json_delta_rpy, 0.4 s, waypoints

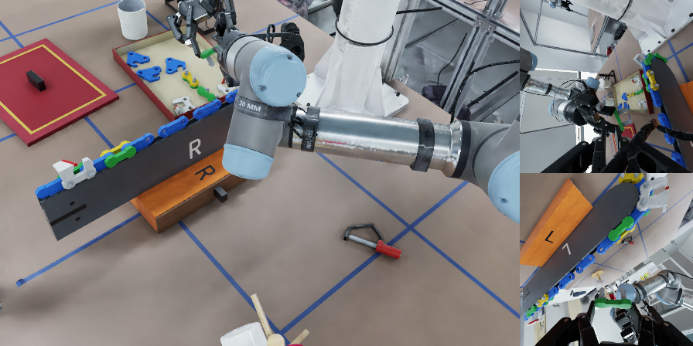R 419 -53 318, 26 85 -46, -72 49 49, 64. L 434 -14 352, -32 -85 -42, 14 39 -91, 19. Camera 936 621 904, -47 -46 -75, -75 66 7

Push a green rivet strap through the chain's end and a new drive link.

{"right": {"position": {"x": -0.3, "y": -5.3, "z": -23.5}, "rotation": {"roll": 1.6, "pitch": 22.7, "yaw": -9.6}, "grip": 0.27}, "left": {"rotation": {"roll": -0.1, "pitch": 0.0, "yaw": 0.0}}}
